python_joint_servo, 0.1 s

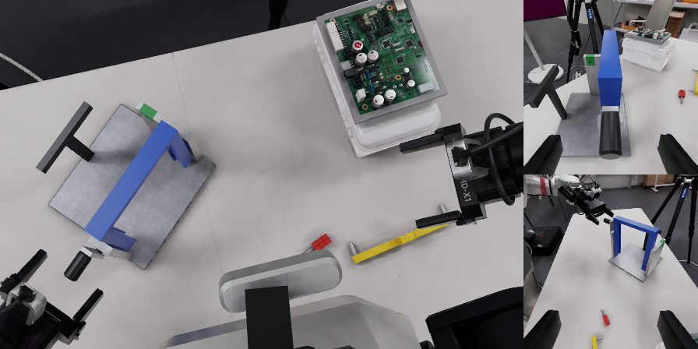R joints 14 -67 -17 -115 48 -73 1, 208 -237 344, 4 90 -43, 100 -7 -6, 88. L joints 25 21 21 -111 -71 -63 8, 205 261 223, 64 -68 -37, -73 -69 0, 88. Camera 124 -9 1177, 17 -4 -98, -23 -97 0
right.servo_j([0.251, -1.169, -0.289, -2.009, 0.834, -1.278, 0.011])
right.gripper.move(0.088)
left.servo_j([0.441, 0.368, 0.363, -1.934, -1.245, -1.096, 0.135])
left.gripper.move(0.088)

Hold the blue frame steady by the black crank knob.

right.servo_j([0.247, -1.140, -0.276, -1.972, 0.792, -1.263, 0.025])
